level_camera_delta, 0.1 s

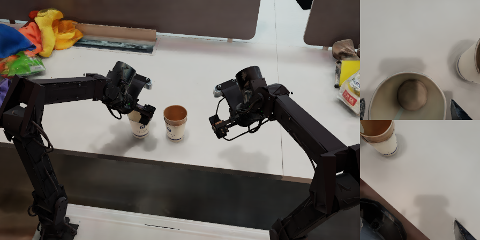R 138 762 756, -28 83 48, 86 0 51, 87. L -129 842 881, 31 83 47, 83 0 -55, 81. Camera 935, 0 70 71, 100 0 0

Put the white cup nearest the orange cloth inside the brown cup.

R500500500500500500501 L500500500500500500495
